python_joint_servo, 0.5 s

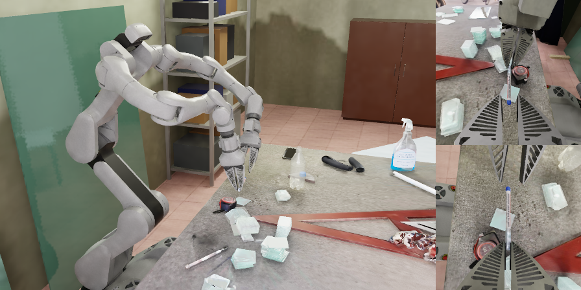R joints 23 -30 -94 -114 24 -74 37, 463 -4 95, 17 11 -98, 98 10 18, 9. L joints 4 74 71 -102 -38 7 -50, 453 130 122, 8 -71 -70, -99 -10 -1, 30. Camera 970 -1670 916, -32 88 -34, 94 34 0
right.servo_j([0.409, -0.526, -1.637, -1.986, 0.411, -1.295, 0.654])
right.gripper.move(0.009)
left.servo_j([0.075, 1.292, 1.236, -1.779, -0.656, 0.117, -0.878])
left.gripper.move(0.030)

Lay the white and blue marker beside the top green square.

right.servo_j([0.400, -0.507, -1.633, -1.978, 0.414, -1.311, 0.645])
right.gripper.move(0.000)
left.servo_j([0.085, 1.253, 1.240, -1.738, -0.639, 0.095, -0.888])
